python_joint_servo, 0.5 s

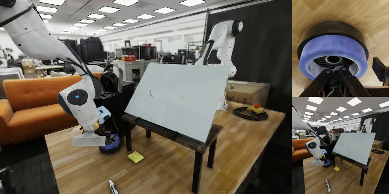R joints 31 43 -19 -121 120 155 -134, 558 111 45, 39 31 -87, -61 79 1, 47. Camera 196 -484 481, 75 60 -29, 62 -79 -2
arm.servo_j([0.547, 0.754, -0.323, -2.109, 2.088, 2.712, -2.335])
arm.gripper.move(0.047)

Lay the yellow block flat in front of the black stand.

arm.servo_j([0.556, 0.583, -0.325, -2.249, 2.079, 2.766, -2.332])
arm.gripper.move(0.046)
